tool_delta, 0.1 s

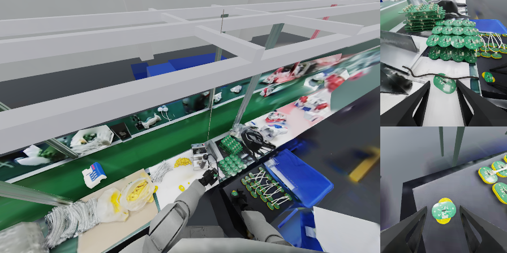R 375 1141 228, -8 70 71, 100 4 8, 68. L 200 1016 353, 65 53 55, 62 5 -78, 55. Base. Camera 1028, 0 76 65, 100 0 0

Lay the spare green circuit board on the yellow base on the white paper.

R500500500500500500501 L500500500500500500495 B500500500
